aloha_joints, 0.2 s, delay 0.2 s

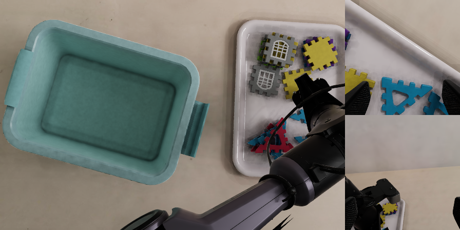R joints -3 -1 0 5 12 2, 188 -281 225, 99 11 -12, 9 -99 -12, 100. L joints -60 147 -128 1 56 -2, 308 -190 28, 18 -27 -94, -83 -56 0, 75. Camera 264 103 729, 5 -6 -100, 3 -100 7
[-1.055, 2.568, -2.235, 0.023, 0.981, -0.040, 0.75, -0.055, -0.016, 0.002, 0.090, 0.206, 0.028, 1.00]

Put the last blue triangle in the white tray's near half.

[-1.057, 2.474, -2.208, 0.023, 1.049, -0.043, 0.76, -0.055, -0.016, 0.002, 0.090, 0.206, 0.028, 1.00]
